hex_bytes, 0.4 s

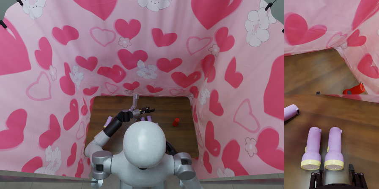R 103 1328 432, -22 58 78, 96 -1 28, 56. L 79 1172 553, 77 45 45, 64 -59 -50, 61. Camera 1364, 0 86 51, 100 0 0

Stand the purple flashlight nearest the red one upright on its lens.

81A8048D28008008004D78008008008008008001D1
